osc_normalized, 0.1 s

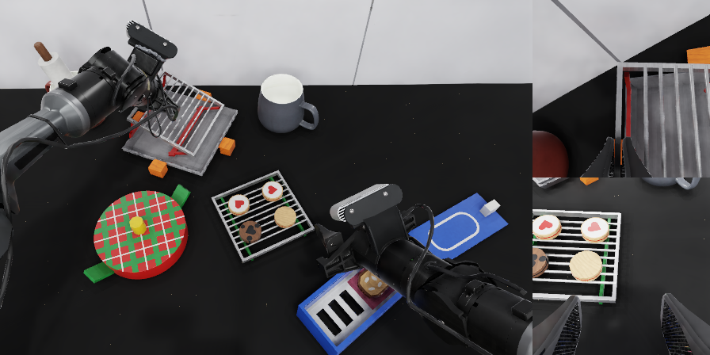R 294 -139 95, 70 40 -59, 50 -87 1, 51. L 554 182 103, 66 10 -74, -32 -86 -40, 4. Camera 16 -37 628, 56 0 -83, 1 -100 0

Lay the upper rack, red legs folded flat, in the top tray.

[0.027, 0.064, -0.075, 0.020, -0.020, 0.016, 0.00, 0.001, 0.001, 0.007, -0.019, 0.005, 0.001, 1.00]
